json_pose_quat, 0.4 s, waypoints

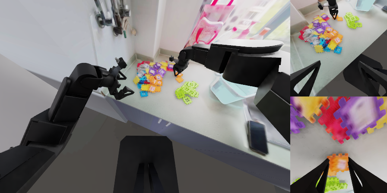R 711 -240 12, -4 -3 -100, 67 -74 0, 47. L 469 107 164, 33 -63 -70, -89 -46 0, 99. Base. Camera 218 23 482, 51 0 -86, 1 -100 1
{"right": {"position": [0.711, -0.240, 0.012], "rotation": [0.009, 0.933, 0.358, -0.022], "gripper": 0.047}, "left": {"position": [0.469, 0.107, 0.164], "rotation": [0.200, 0.789, -0.477, 0.332], "gripper": 0.099}, "base": [0.000, 0.000, 0.000]}

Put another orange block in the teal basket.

{"right": {"position": [0.709, -0.240, 0.013], "rotation": [0.011, 0.933, 0.359, -0.029], "gripper": 0.042}, "base": [0.000, 0.000, -0.001]}
